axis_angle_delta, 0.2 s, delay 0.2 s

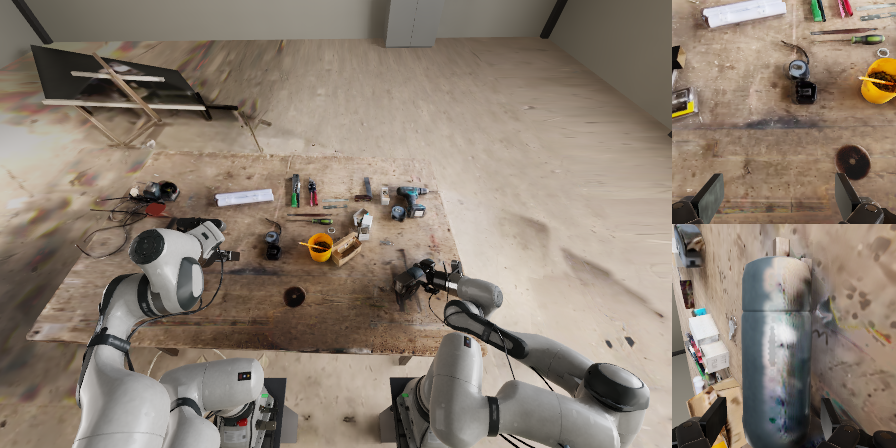R 479 -358 55, 58 56 -58, -58 -22 -79, 81. L 349 358 405, 49 1 -87, -3 -100 -3, 89. Camera -117 -15 1149, 63 1 -78, 0 -100 -1

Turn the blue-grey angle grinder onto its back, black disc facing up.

right position: 0.6 0.1 -0.7; rotation: -0.77 -0.24 -0.59 1.1; gripper: 4.0
